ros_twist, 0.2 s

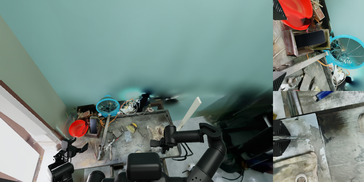R 311 -202 23, 0 0 -100, 100 -10 0, 8. L 376 460 169, 76 -28 -59, -36 -93 -3, 108. Camera -73 12 1274, 66 0 -75, -3 -100 -2

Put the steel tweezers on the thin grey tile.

right_twist: {linear: {x: -0.002, y: 0.004, z: -0.001}, angular: {x: 0.00, y: 0.01, z: 0.04}}
right_gripper: {position: 0.030}
left_twist: {linear: {x: -0.001, y: -0.034, z: 0.000}, angular: {x: 0.01, y: 0.00, z: -0.11}}
left_gripper: {position: 0.068}
